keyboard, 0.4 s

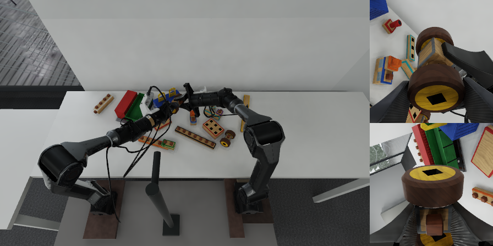R -25 689 558, -86 44 25, 33 86 -39, 31. L -52 685 514, 63 33 70, 41 -91 5, 51. Camera 889, 0 84 54, 100 0 0

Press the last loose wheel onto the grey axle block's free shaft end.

R> x31 L> r3 w3 k1 q1 l3 x41
